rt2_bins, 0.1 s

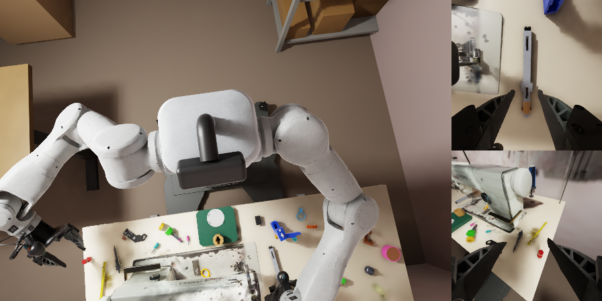R 252 -508 150, 69 40 -60, 49 -87 -2, 82. L 465 170 46, 0 1 -100, -13 99 1, 49. Camera 113 18 1047, -16 2 -99, 14 99 0

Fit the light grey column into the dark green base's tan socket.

0 128 128 128 128 128 128 0 128 129 128 128 128 128 107
